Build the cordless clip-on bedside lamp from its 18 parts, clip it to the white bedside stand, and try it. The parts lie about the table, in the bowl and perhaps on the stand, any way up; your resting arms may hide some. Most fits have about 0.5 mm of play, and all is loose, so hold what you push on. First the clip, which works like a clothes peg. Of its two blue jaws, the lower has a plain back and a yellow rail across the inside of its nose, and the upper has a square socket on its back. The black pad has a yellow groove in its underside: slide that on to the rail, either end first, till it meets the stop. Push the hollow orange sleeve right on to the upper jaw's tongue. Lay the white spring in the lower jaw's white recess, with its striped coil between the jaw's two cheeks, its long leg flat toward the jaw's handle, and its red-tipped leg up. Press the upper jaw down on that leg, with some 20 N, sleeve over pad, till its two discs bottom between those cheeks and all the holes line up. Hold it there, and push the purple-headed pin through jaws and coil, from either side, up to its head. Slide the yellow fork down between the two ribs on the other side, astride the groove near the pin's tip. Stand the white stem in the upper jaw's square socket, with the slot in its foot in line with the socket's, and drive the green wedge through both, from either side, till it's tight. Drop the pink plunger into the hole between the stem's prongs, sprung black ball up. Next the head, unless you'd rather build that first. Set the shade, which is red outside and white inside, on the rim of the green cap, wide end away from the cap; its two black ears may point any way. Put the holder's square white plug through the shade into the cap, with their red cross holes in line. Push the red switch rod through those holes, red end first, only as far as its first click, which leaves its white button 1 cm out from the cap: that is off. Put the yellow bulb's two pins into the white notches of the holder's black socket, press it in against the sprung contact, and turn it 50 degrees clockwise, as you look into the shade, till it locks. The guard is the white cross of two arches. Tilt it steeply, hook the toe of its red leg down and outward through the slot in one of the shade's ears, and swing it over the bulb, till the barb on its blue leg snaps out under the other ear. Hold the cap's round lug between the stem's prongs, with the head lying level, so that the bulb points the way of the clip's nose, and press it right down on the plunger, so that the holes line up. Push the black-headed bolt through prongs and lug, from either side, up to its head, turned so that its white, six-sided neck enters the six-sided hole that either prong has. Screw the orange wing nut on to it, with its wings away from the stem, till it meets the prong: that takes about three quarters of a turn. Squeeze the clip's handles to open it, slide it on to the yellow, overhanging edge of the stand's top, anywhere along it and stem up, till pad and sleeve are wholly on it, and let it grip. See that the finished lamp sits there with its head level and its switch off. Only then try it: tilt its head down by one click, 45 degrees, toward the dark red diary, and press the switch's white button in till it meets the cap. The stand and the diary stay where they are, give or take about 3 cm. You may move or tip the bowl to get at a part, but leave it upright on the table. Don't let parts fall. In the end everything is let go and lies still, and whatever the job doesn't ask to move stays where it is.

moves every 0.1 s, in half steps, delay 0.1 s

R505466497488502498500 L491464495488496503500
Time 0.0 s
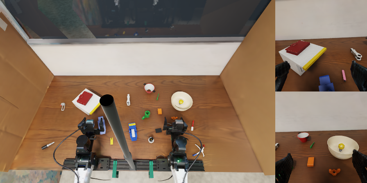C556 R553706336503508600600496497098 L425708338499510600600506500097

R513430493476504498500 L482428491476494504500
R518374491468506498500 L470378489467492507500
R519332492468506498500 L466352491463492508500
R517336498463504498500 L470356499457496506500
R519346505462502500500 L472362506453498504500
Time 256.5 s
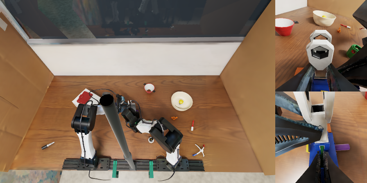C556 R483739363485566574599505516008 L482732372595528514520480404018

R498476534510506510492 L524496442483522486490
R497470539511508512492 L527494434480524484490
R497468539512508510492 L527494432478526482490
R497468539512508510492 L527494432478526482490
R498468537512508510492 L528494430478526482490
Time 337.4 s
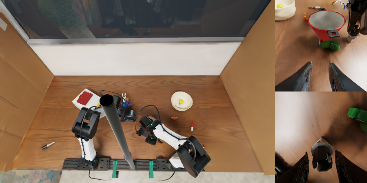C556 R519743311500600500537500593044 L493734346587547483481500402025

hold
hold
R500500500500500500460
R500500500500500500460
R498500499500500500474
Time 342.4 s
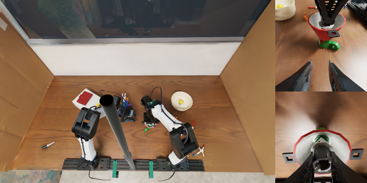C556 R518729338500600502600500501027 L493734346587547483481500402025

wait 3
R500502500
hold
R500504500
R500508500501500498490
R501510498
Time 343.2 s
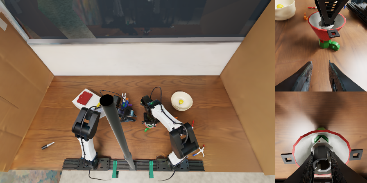C556 R518730338500600502600500501027 L493734346587547483481500402025

R501510498
R502510501
R502510501
R502508501
R503504500
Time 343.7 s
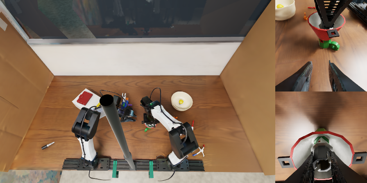C556 R518732338501600503600499501027 L493734346587547483481500402025

R500502500
hold
R502510501
R502518501
R503522500
R503520500
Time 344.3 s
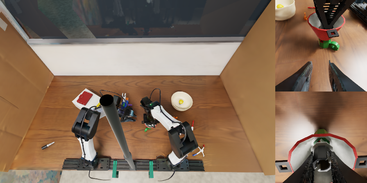C556 R518734338501600503600499501027 L493734346587547483481500402025

R503516500
R503516500
R502516501
R503516500499502502490
R503514500
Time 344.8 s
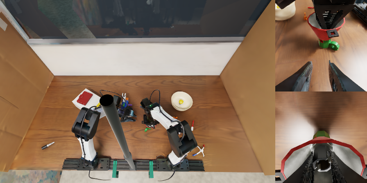C556 R518737338501600503600499501027 L493734346587547483481500402025

R503512500
R501510498
R501510498
R500508500
R500508500
R500508500
R500508500
R500510500496502499490
R502510501491502498490
R503508503493502499490
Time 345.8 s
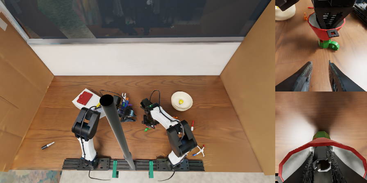C556 R518738338501600503600499501027 L493734346587547483481500402025

R506506502
R504506498
R503506493497500500490
R502506491
R499506489
R497506488
R497506488496500499490
R498506493
R500506497
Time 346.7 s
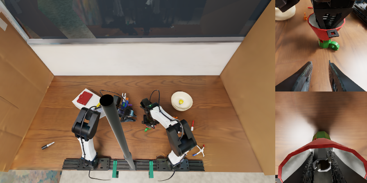C556 R518738338501600502600499500027 L493734346587547483481500402025

R503506500
R503506503
R500506500
R497504497
R497502497497500500490
R497502500
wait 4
R500498500
R503494497500500500490
R501494498
R503496497
R504494498
R504496498
R503496497
R501496498
R501494498
R503496497
R504496498
R501496498
R501496498500500500514
R501496498500500500508
R500496500500500500506
R500496500
R499496502
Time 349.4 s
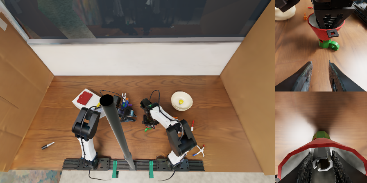C556 R519738338501600502600499500035 L493734346587547483481500402025

R499496502
R499496502
R499496502
R500496503
R500496503
R497496503
R497496503
R497496503
R497496503
R499496504
R499498504
R497498503
R497498503
R497498503
R499498504
R499498504
R499498502
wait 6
R497472500
R497448497
R495426503
R494418508505500504500
R502430510506502502500 L503458500503504503500
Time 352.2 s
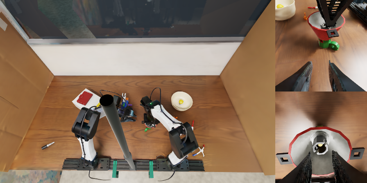C556 R519727337502600501600498500035 L493734346587547483481500402025

R514444511504504501500 L506416499506506502500
R543478494504506498500 L514362508514512501500
R570504480504510495500 L522324515524518499500
R610518465509512492500 L529336515526524500489
R633530458512514492500 L533366513523530503488
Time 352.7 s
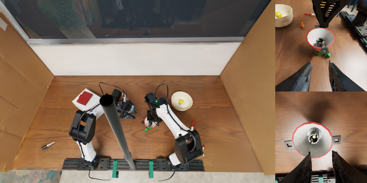C556 R528719335501600507600499493035 L494711345583549475475493404020

R645534460515516491500 L534410512522534508494
R643538459516514493500 L536448513522536508500
R641550459516510493500 L532494511519536508500
R636556455513508493500 L531516509519536508500
R629564455512504494500 L532562508518538509500
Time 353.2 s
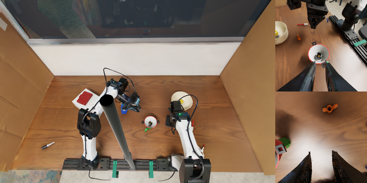C556 R560722331509596527596499472035 L501698345573555460455496411014

R620568456511502499500 L535598508517540511500
R609582457510498503500 L527646496509538515500
R598594458509496508500 L517676488503534515500
R570594464507492511500 L508682486503528512500
R542588470504490514500 L503680487501524511500
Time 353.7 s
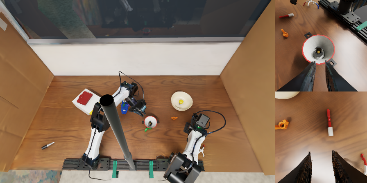C556 R590733325519590538591498458035 L508725345559562448437496423014

R520562501505486507500 L500648487501520508500
R511542524507486501500 L501622486501516508500
R495532519503488503500 L523572488507512501500
R480534502498492509500 L543534491512506494500
R477532494497494510500 L534512489507504495500
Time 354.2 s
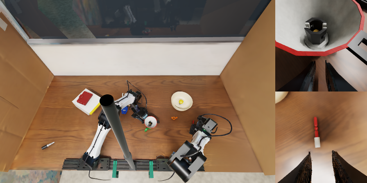C556 R597737327522587544592497461035 L512746345554565447430501429014

R477532494497494510500 L514506486
R477532494497494510500 L501502493
R477532494497494510500
R479526494495494509500
R487516497498496506500
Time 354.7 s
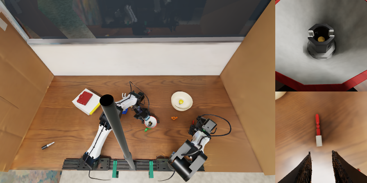C556 R596740327518588543593499462035 L514746343554565446429501430014

R493508499
R496504499
hold
hold
hold
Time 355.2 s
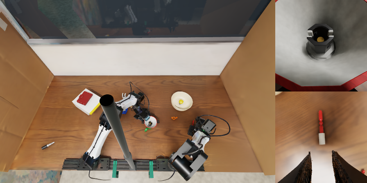C556 R595741327516589543593501463035 L514746343554565446429500429014

R507518513
R513532526501500498500
R509534520
R506532512499502502500
R510528510
R508528509
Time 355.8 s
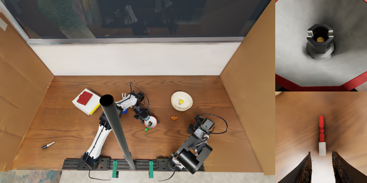C556 R597746332517587546594499466035 L514746343554565446429500429014

R503524505
R503514503
R503514497499506502500
R504516495499506502500
R502520494496506502500
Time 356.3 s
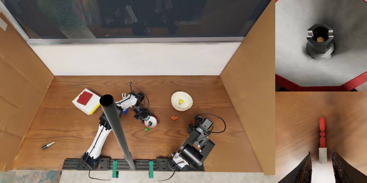C556 R597750333516588545594500467035 L514746343554565446429500429014

R499520494496506502500
R501516496496506502500
R502510494497508500500
R505504494497508500500
R507502495498508499500
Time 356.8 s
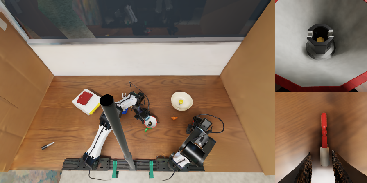C556 R596753333515588545594501467035 L514746343554565446429500429014

R507500495498506499500
R507502495497506500500
R505502497
R504500495
R504500498
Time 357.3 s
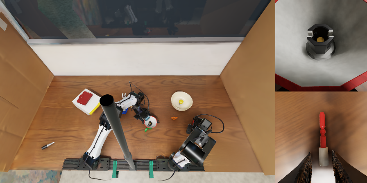C556 R597753333516589544594501465035 L514746343554565446429500429014

hold
hold
hold
hold
R503496503501500498465
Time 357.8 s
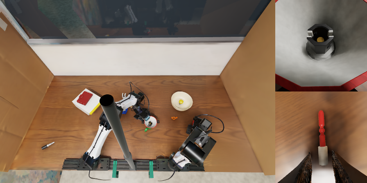C556 R597753333516589543593501464035 L514746343554565446429500429014

R503496503501500498465
R503498503501500498487
R503496503501500498487
R502498501501500498487
hold
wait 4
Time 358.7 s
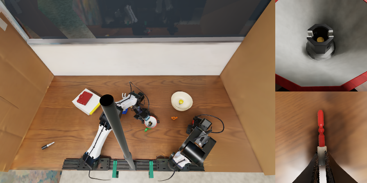C556 R597753333516589543593501464013 L514746343554565446429500429014

hold
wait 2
R513450513507500495490
R524400524510500490490
R526384531514496488490
R527390537517494485490
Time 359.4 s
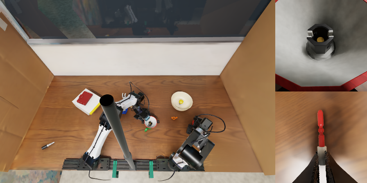C556 R598744334517588544593500464013 L514746343554565446429500429014

R479454507505484497490
R440500485495472503490
R401512480495450503490
R368518473493430505490
R353514469499414502490
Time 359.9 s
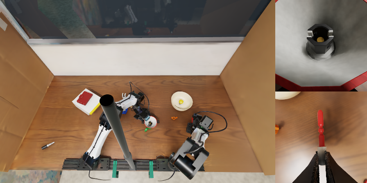C556 R586741330509589544598500481013 L514746343554565446429500429014

R350512467503406500490
R349516455506402499490
R350520447507400501490
R360520439510402503490
R369522433512404504490
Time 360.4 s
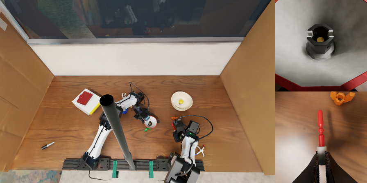C556 R558744320483589542592499539013 L514746343554565446429500429014

R397520446511422506490
R421516457509440508490
R441510484504462508490
R449508500501478508490
R465504505499490507490
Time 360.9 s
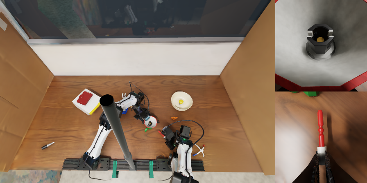C556 R545746315468587538572496569013 L514746343554565446429500429014

R479508494494500508490
R489510488492502507490
R490508490495502506490
R492508491495500506490
R492508491496500505490
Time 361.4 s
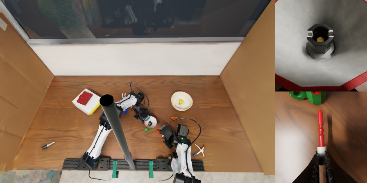C556 R542746316466586538571497570013 L514746343554565446429500429014

R492506494
R494502495
R496498499
R496498499
hold
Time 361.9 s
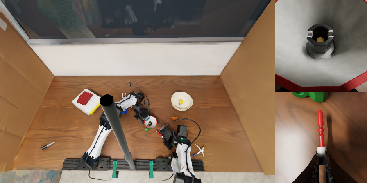C556 R541747315465586536571499570013 L514746343554565446429500429014

hold
hold
hold
R492500507497498497490
R487498516495498496490
R488494524495500493490
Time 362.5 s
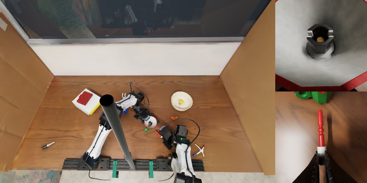C556 R539747315463586534569500573013 L514746343554565446429500429014

R496492527495504493490
R500486536499506492490
R503478541505506491490
R505476542508506493490
R506476543508506493490
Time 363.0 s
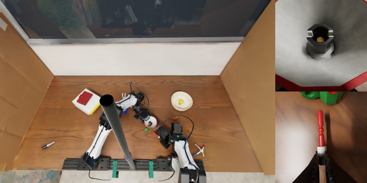C556 R536749315463589528568505573013 L514746343554565446429500429014

R502476545509506495490
R503474544509504495490
R506476538509504495490
R510476536511504493490
R509478533511504493490
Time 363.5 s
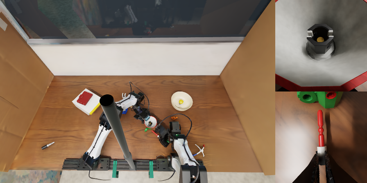C556 R535749316464589528569506572013 L514746343554565446429500429014

R509478533511502493490
R509476533509502495490
R507480526508502496490
R506490515
R503498505
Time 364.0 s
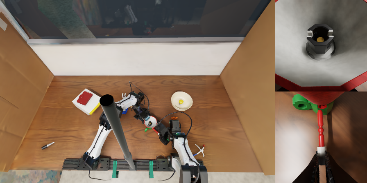C556 R535746320466589531570501572013 L514746343554565446429500429014

R502498504
hold
hold
hold
hold
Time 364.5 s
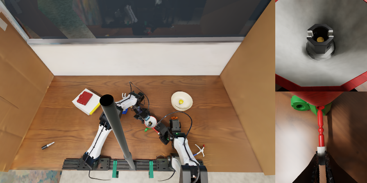C556 R536746321466589532570501572013 L514746343554565446429500429014

R497500503
R493500505
R491500508
R491500508
R491500508
R491500508
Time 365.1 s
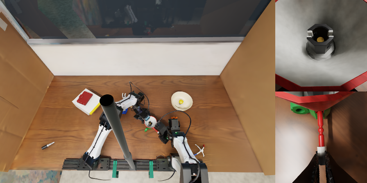C556 R534746323466588532570501572013 L514746343554565446429500429014

R493502505
hold
hold
hold
hold
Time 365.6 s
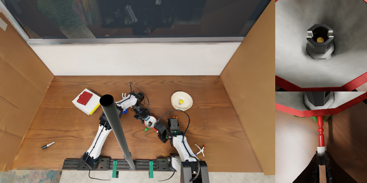C556 R533746323466588532570501572013 L514746343554565446429500429014

R496500505
R491498511
R487500513
R486500514
R491500508
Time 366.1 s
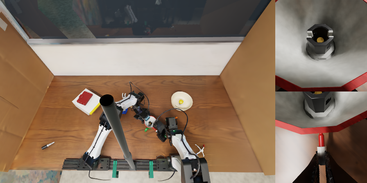C556 R531746326466589532569500572013 L514746343554565446429500429014

R492500507498500499490
R491498508
R490500510
R490500510
R490500510
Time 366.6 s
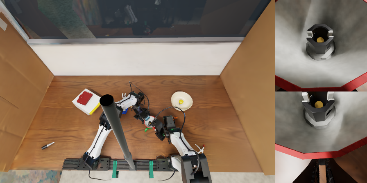C556 R530745327467589532569500572013 L514746343554565446429500429014

R490500510498500499490
R493500505
R497500503
hold
hold
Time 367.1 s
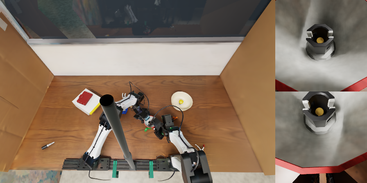C556 R528745329467589531569500572013 L513747343554565446429500429014

R497500503
R494500508
R490500510
R490500510
R494500508
R497500503
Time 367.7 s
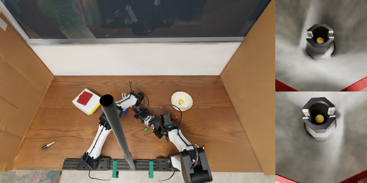C556 R527745330467589531569500572013 L513747343554565446429500429014

hold
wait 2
R500500500502500501515
R500500500502500501515
R500500500500500500512
R500502497
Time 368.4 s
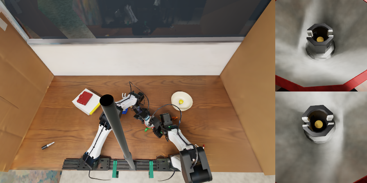C556 R527745331467589532569500572027 L514746343554565446429500429014

hold
R500502497
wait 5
R512470492502500501500 L483476527506498499500
R527438486504502501500 L465450556511496496500
R532408489513502503500 L435450543513492506500
R527394496517498504500 L405462526515488517500
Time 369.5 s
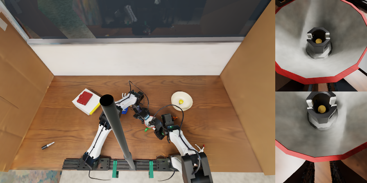C556 R531739326469591529572502570027 L511743345555565447430500429014

R521408499513498503500 L382468497522480533516
R518420507509500502500 L381466492536472542516
R525422536499518502500 L397472484548452546508
R532420559492534501500 L409486479551436546500
R547414589489556501525 L430496472543412532500
